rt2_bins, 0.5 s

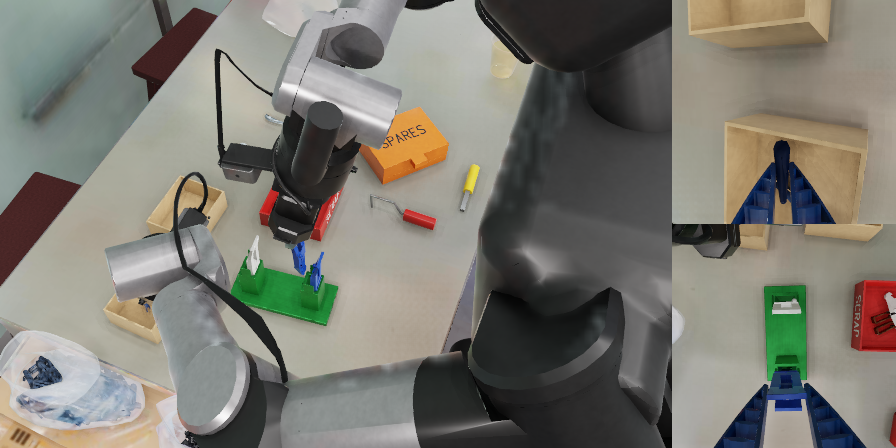R 327 -28 192, 22 3 -97, 12 -99 0, 27. L 544 53 31, 43 -25 -87, -90 -5 -44, 10. Camera 85 414 937, 22 -53 -82, -92 -38 0

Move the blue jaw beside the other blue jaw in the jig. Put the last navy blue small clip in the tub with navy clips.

0 126 128 118 127 130 128 255 128 128 128 128 128 128 255
